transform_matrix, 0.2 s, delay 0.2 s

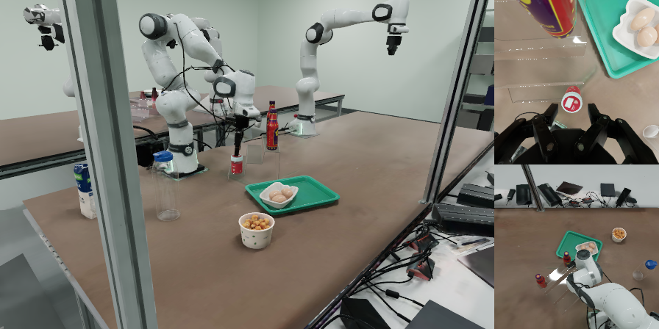R 255 133 133, -8 -7 -99, 66 -75 0, 64. Camera 1285 -834 614, -66 66 -36, 71 71 1
matrix: 0.748 0.659 -0.082 0.255 0.655 -0.752 -0.072 0.133 -0.109 0.001 -0.994 0.133; gripper: 0.064

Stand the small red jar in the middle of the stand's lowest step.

matrix: 0.745 0.661 -0.092 0.251 0.656 -0.750 -0.078 0.134 -0.121 -0.002 -0.993 0.092
